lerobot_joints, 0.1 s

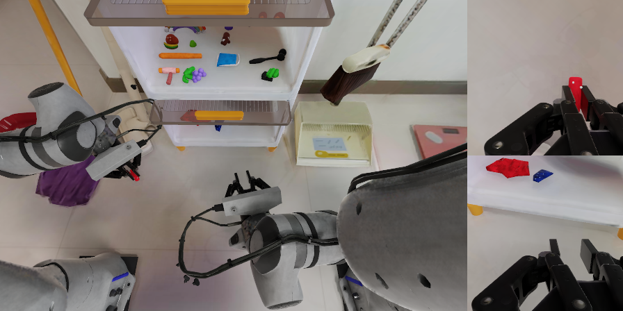R joints 59 10 13 -156 -114 120 -17, 288 -16 101, 88 21 -42, 23 -97 0, 32. L joints -13 -3 10 -163 -17 149 -30, 308 347 50, -18 -15 -97, -66 75 1, 15. Camera 66 3 711, 43 1 -90, 2 -100 -1
{"right_j1.pos": 59.3, "right_j2.pos": 10.0, "right_j3.pos": 13.0, "right_j4.pos": -155.6, "right_j5.pos": -114.5, "right_j6.pos": 120.3, "right_j7.pos": -16.7, "right_grip.pos": 37, "left_j1.pos": -13.4, "left_j2.pos": -3.2, "left_j3.pos": 10.3, "left_j4.pos": -163.3, "left_j5.pos": -17.0, "left_j6.pos": 149.1, "left_j7.pos": -29.9, "left_grip.pos": 17}

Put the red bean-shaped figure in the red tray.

{"right_j1.pos": 59.3, "right_j2.pos": 10.0, "right_j3.pos": 13.0, "right_j4.pos": -155.6, "right_j5.pos": -114.5, "right_j6.pos": 120.3, "right_j7.pos": -16.7, "right_grip.pos": 37, "left_j1.pos": -8.7, "left_j2.pos": -6.3, "left_j3.pos": 14.1, "left_j4.pos": -159.8, "left_j5.pos": -11.3, "left_j6.pos": 141.7, "left_j7.pos": -29.0, "left_grip.pos": 0}
